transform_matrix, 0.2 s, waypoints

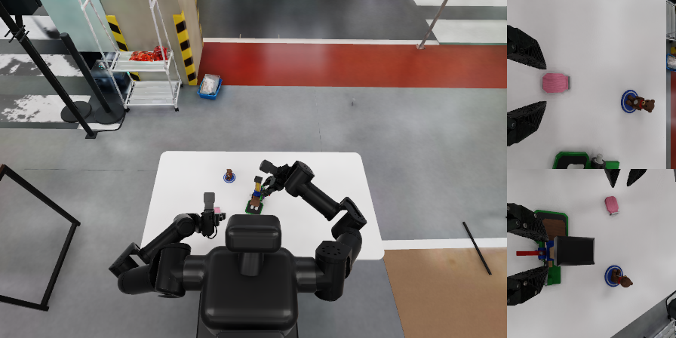R 504 -53 120, 16 47 -87, 96 -29 1, 39. L 386 185 63, 54 -1 -84, 0 -100 1, 51. Camera -189 -4 1384, 54 0 -84, 1 -100 1
right matrix: 0.247 0.956 0.158 0.504 0.831 -0.293 0.473 -0.053 0.498 0.015 -0.867 0.120; gripper: 0.039
left matrix: 0.840 -0.002 0.543 0.386 0.005 -1.000 -0.012 0.185 0.543 0.013 -0.840 0.063; gripper: 0.051

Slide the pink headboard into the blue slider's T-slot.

right matrix: 0.244 0.958 0.153 0.505 0.840 -0.287 0.461 -0.054 0.485 0.016 -0.874 0.121; gripper: 0.040
left matrix: 0.839 0.006 0.544 0.389 0.006 -1.000 0.002 0.190 0.544 0.001 -0.839 0.046; gripper: 0.052
